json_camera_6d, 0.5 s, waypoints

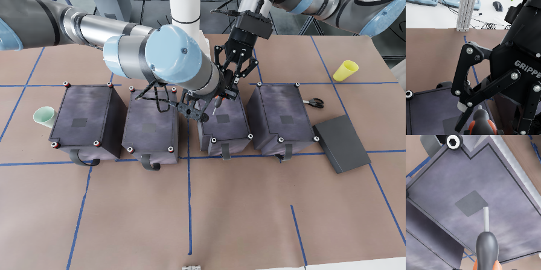R 61 -137 542, 35 -4 94, -84 -45 29, 56. L 71 -163 525, -31 82 47, -95 -28 -14, 33. Camera 705, 5 -41 -91
{"right": {"position": [0.061, -0.137, 0.542], "rotation": [-0.408, 0.893, 0.189, -0.844, -0.448, 0.293], "gripper": 0.056}, "left": {"position": [0.071, -0.163, 0.525], "rotation": [-0.012, 0.496, -0.869, -0.950, -0.276, -0.144], "gripper": 0.033}}

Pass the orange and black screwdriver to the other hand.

{"right": {"position": [0.061, -0.137, 0.544], "rotation": [-0.405, 0.898, 0.170, -0.846, -0.439, 0.303], "gripper": 0.016}, "left": {"position": [0.071, -0.163, 0.525], "rotation": [-0.013, 0.496, -0.868, -0.951, -0.276, -0.143], "gripper": 0.010}}
